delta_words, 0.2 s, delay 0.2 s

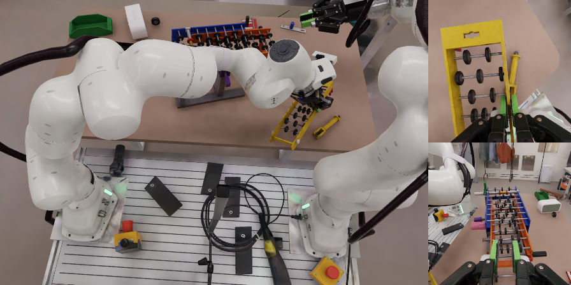R 287 729 729, -97 24 -10, -10 0 99, 19. L 342 884 510, 50 86 4, 75 -41 -53, 5. Camera 1010, 1 92 40, 100 -1 0

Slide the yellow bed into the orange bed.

R right 45 up 58 near 62 tipnear 1 cw 4 tipleft 6 close 1 L left 42 up 67 away 21 tipnear 21 ccw 24 tipright 12 close 5
